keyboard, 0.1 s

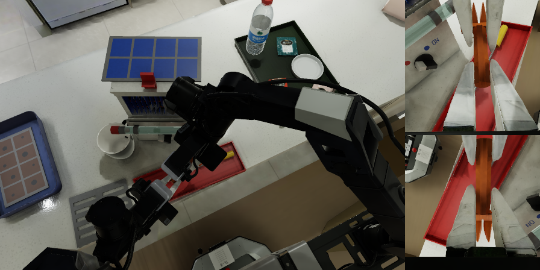R -35 581 160, -36 90 -24, -75 -13 64, 15. L -66 577 124, 56 36 74, 75 15 -64, 15. Camera 717, 0 93 38, 100 0 0

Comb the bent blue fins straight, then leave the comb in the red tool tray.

R> x15 L> x15
